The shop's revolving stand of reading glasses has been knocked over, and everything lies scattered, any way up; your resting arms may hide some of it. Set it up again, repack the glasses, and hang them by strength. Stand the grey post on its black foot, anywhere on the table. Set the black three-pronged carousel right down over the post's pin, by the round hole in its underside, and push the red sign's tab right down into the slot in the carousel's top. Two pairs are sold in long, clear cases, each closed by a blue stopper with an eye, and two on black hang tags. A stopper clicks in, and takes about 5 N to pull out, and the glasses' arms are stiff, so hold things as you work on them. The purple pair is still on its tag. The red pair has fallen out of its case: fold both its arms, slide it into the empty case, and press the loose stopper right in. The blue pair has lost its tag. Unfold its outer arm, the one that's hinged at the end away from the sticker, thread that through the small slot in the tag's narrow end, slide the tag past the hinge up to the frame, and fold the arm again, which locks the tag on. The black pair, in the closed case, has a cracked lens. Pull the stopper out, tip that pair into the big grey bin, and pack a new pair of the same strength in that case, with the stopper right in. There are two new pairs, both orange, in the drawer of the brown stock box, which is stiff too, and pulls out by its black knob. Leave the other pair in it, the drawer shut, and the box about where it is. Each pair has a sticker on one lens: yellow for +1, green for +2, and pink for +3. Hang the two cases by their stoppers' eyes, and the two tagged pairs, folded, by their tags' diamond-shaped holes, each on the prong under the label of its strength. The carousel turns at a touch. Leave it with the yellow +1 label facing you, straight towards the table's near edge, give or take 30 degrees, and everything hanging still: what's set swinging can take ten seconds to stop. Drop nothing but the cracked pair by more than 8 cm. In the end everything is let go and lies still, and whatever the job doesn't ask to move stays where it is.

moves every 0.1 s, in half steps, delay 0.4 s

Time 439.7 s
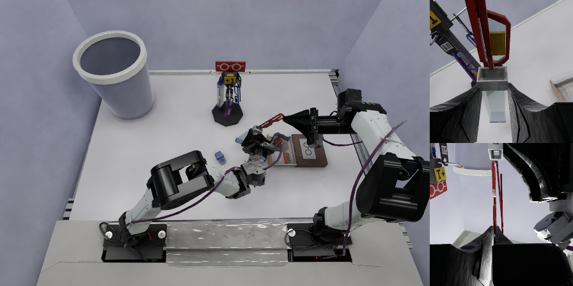C561 R553650357410537522481510402003 L535673364517494598588545488030

R494502498
R494502498
R494502496
R494502496
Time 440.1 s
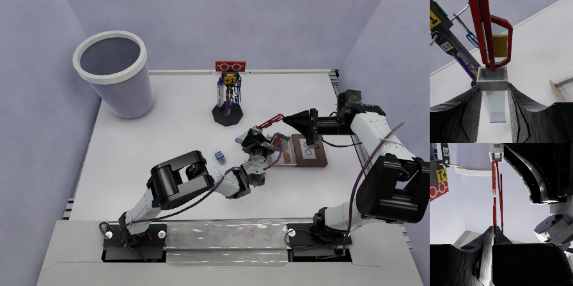C561 R553651357410537522480510403003 L535673364517494598588545488030

R496502498
hold
hold
hold
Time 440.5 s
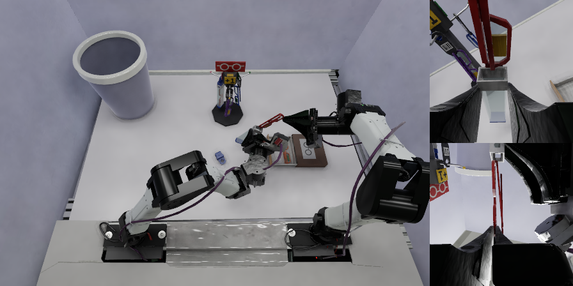C561 R552651357410537522480510402003 L535673364517494598588545488030

R500504502
R500506502
R498508502
R498510502
R498510500
R498508500
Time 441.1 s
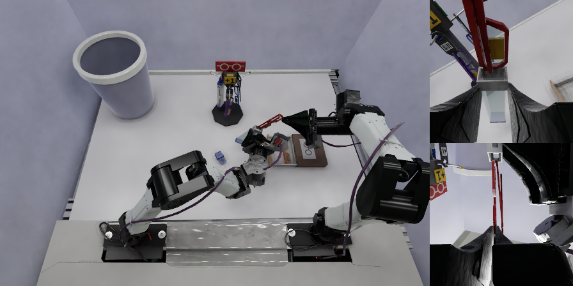C561 R552651357410537522481511402003 L535673364517494598588545488030

R498508502
R498506500
R498506500
R498506500
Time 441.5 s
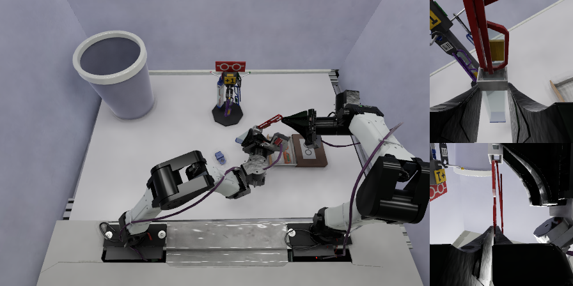C561 R552652357410537522481511402003 L535673364517494598588545488030

R498510500
R496510502
R498508502
R498506502
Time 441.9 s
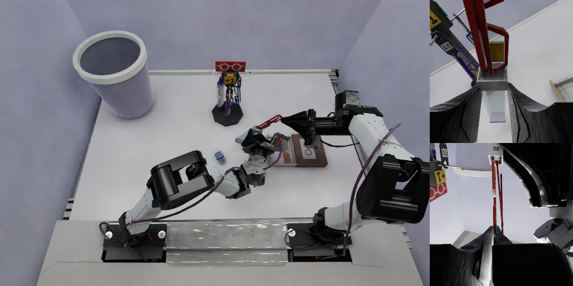C561 R551652357410537522481511402003 L535673364517494598588545488030

R500504502
R500504502
hold
hold
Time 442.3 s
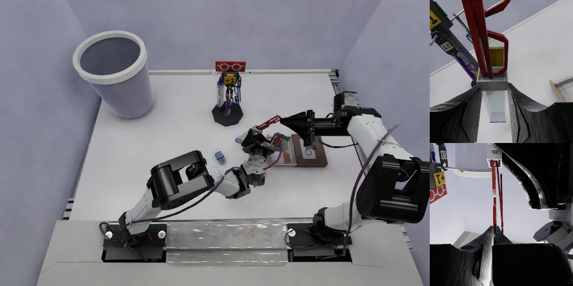C561 R551653357410537522481510402003 L535673364517494598588545488030

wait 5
R500502506
R499500510
R499500516
R497498520
R499500520
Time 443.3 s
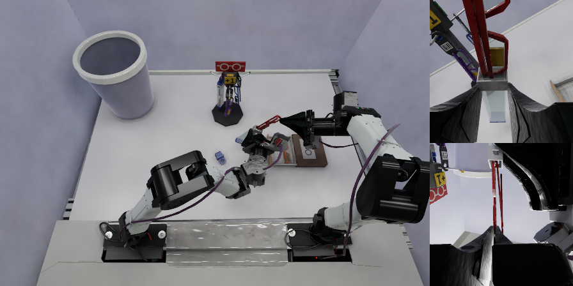C561 R551653357410537522481511402003 L535673364517494598588545488030

R499500518
R499500516
R501500516
R499506514
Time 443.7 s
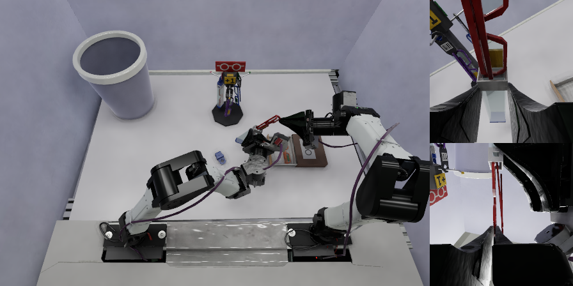C561 R550654358410538521481509402003 L535673364517494598588545488030

R497510514
R495514516
R495520516
R495522514
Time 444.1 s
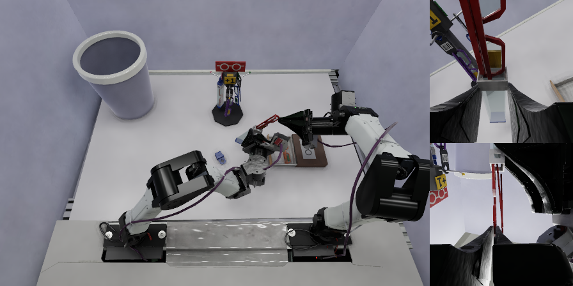C561 R550654358410537521481509402003 L535673364517494598588545488030

R495524512
R497520510
R501514510
R503508510
